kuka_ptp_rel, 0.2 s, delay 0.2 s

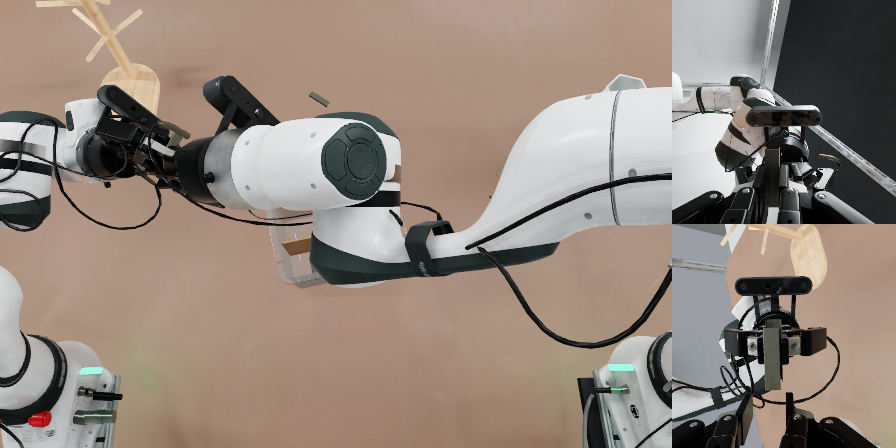R joints 65 20 8 -101 -31 173 121, 226 265 396, 27 74 -62, -23 -57 -79, 31. L joints 62 32 -60 -151 -71 75 66, 273 258 382, -26 -76 60, 21 56 80, 15. Camera -93 20 1037, 36 1 -93, -1 -100 -1

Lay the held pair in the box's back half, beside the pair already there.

R: PTP_REL {A1 2.89, A2 -2.38, A3 -3.02, A4 -3.75, A5 -5.64, A6 -1.29, A7 3.00}
R: GRIP(28.8)
L: PTP_REL {A1 1.47, A2 -7.27, A3 -4.04, A4 0.02, A5 -2.09, A6 2.11, A7 -3.80}
L: GRIP(0.0)
